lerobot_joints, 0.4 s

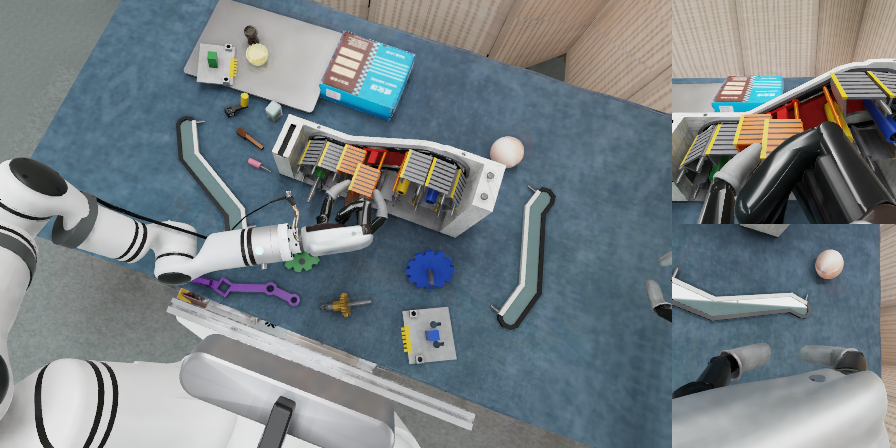R joints 17 -60 -11 -92 -78 92 4, 349 -408 218, 44 40 -80, 88 -1 47, 24, tips 3 99 120, -8 122 145, -14 81 85, -30 80 74, -46 82 66. L joints -36 -104 -2 -77 115 63 -249, 352 23 145, 94 -3 -35, -4 -100 0, 38, tips 9 93 127, 27 126 146, 22 86 74, 40 82 70, 57 84 62. Camera 138 -5 751, 24 8 -97, 33 -94 1
{"right_j1.pos": 16.7, "right_j2.pos": -59.7, "right_j3.pos": -10.8, "right_j4.pos": -92.3, "right_j5.pos": -78.2, "right_j6.pos": 92.0, "right_j7.pos": 3.6, "right_grip.pos": 24, "right_thumb_x.pos": 3.0, "right_thumb_y.pos": 98.7, "right_thumb_z.pos": 120.4, "right_index_x.pos": -7.5, "right_index_y.pos": 122.0, "right_index_z.pos": 145.2, "right_middle_x.pos": -13.6, "right_middle_y.pos": 80.8, "right_middle_z.pos": 85.4, "right_ring_x.pos": -29.8, "right_ring_y.pos": 80.4, "right_ring_z.pos": 74.2, "right_little_x.pos": -46.4, "right_little_y.pos": 81.8, "right_little_z.pos": 66.4, "left_j1.pos": -36.1, "left_j2.pos": -104.3, "left_j3.pos": -1.9, "left_j4.pos": -77.1, "left_j5.pos": 115.0, "left_j6.pos": 63.3, "left_j7.pos": -248.9, "left_grip.pos": 40, "left_thumb_x.pos": 8.9, "left_thumb_y.pos": 92.6, "left_thumb_z.pos": 127.1, "left_index_x.pos": 27.4, "left_index_y.pos": 126.3, "left_index_z.pos": 145.9, "left_middle_x.pos": 21.6, "left_middle_y.pos": 86.0, "left_middle_z.pos": 73.6, "left_ring_x.pos": 40.4, "left_ring_y.pos": 81.7, "left_ring_z.pos": 69.7, "left_little_x.pos": 56.8, "left_little_y.pos": 83.9, "left_little_z.pos": 61.7}

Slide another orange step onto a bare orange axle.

{"right_j1.pos": 16.7, "right_j2.pos": -59.7, "right_j3.pos": -10.8, "right_j4.pos": -92.3, "right_j5.pos": -78.2, "right_j6.pos": 92.0, "right_j7.pos": 3.6, "right_grip.pos": 30, "right_thumb_x.pos": 3.0, "right_thumb_y.pos": 98.8, "right_thumb_z.pos": 120.2, "right_index_x.pos": -7.5, "right_index_y.pos": 121.7, "right_index_z.pos": 145.1, "right_middle_x.pos": -13.6, "right_middle_y.pos": 80.8, "right_middle_z.pos": 85.4, "right_ring_x.pos": -29.8, "right_ring_y.pos": 80.4, "right_ring_z.pos": 74.2, "right_little_x.pos": -46.5, "right_little_y.pos": 81.8, "right_little_z.pos": 66.5, "left_j1.pos": -37.7, "left_j2.pos": -104.2, "left_j3.pos": -2.6, "left_j4.pos": -75.5, "left_j5.pos": 114.3, "left_j6.pos": 63.2, "left_j7.pos": -250.8, "left_grip.pos": 0, "left_thumb_x.pos": 9.0, "left_thumb_y.pos": 92.2, "left_thumb_z.pos": 127.5, "left_index_x.pos": 27.4, "left_index_y.pos": 126.3, "left_index_z.pos": 145.9, "left_middle_x.pos": 21.6, "left_middle_y.pos": 86.0, "left_middle_z.pos": 73.6, "left_ring_x.pos": 40.4, "left_ring_y.pos": 81.7, "left_ring_z.pos": 69.7, "left_little_x.pos": 56.8, "left_little_y.pos": 83.9, "left_little_z.pos": 61.7}
